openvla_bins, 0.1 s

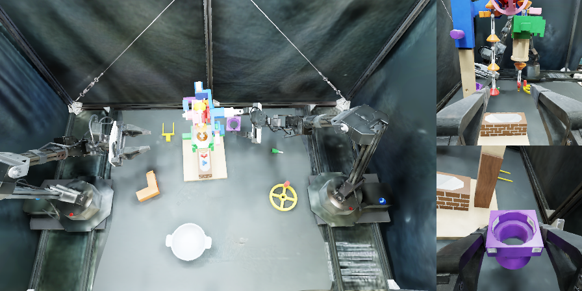R 61 -85 1085, -94 -1 35, 6 -99 11, 56. L -231 -17 889, 98 -12 -13, 5 88 -47, 48. Camera 1043, 2 -43 -90

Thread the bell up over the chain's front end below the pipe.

126 133 126 138 127 117 185 128 128 128 128 128 128 203
